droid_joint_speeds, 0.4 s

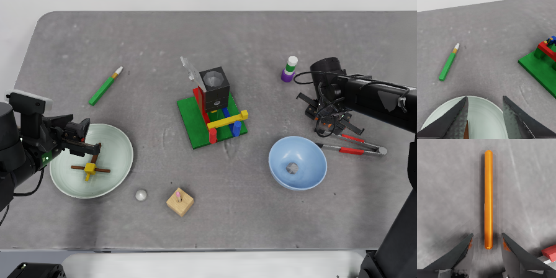R joints 7 111 68 -29 16 47, 408 -304 15, 30 -28 -91, -66 -75 2, 25. L joints -4 46 42 -29 11 5, 288 254 218, 80 -22 -56, -27 -96 1, 31. Camera -9 14 713, 46 -1 -89, -1 -100 0

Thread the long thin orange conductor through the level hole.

[0.00, -0.02, -0.04, 0.04, -0.01, 0.01, 1.00, 0.00, 0.00, 0.00, 0.00, 0.00, 0.00, 0.64]
